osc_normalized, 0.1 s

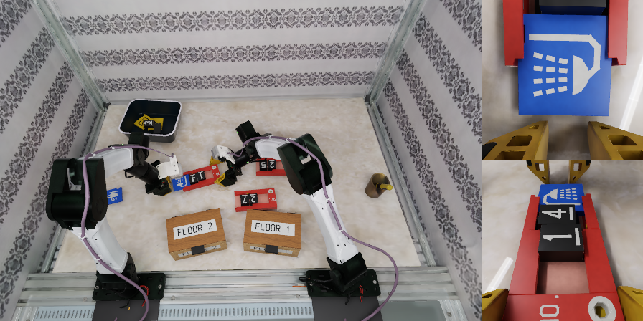R 374 72 16, -25 87 -43, 96 27 0, 70. L 326 235 15, 10 -36 -93, -96 -28 1, 24. Camera -167 -41 893, 56 2 -83, -1 -100 -3

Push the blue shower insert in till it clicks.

[0.000, 0.000, 0.000, 0.000, 0.000, 0.000, -0.26, 0.001, 0.003, 0.000, 0.000, -0.005, 0.001, 0.48]
